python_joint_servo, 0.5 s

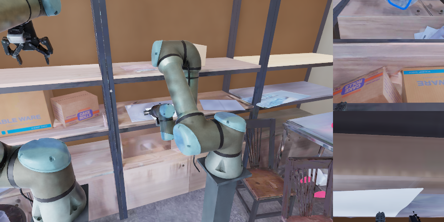R joints 89 -37 128 -249 -86 -1, 615 -160 23, 92 7 -39, -8 100 1, 24. L joints 72 -126 113 -103 -82 -15, 375 367 408, 44 1 -90, 0 100 1, 87. Camera -538 142 545, 86 -31 -40, -34 -94 1
right.servo_j([1.556, -0.640, 2.237, -4.343, -1.494, -0.024])
right.gripper.move(0.024)
left.servo_j([1.256, -2.196, 1.970, -1.795, -1.430, -0.264])
left.gripper.move(0.087)

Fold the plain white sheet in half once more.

right.servo_j([1.555, -0.633, 2.234, -4.348, -1.494, -0.024])
right.gripper.move(0.000)
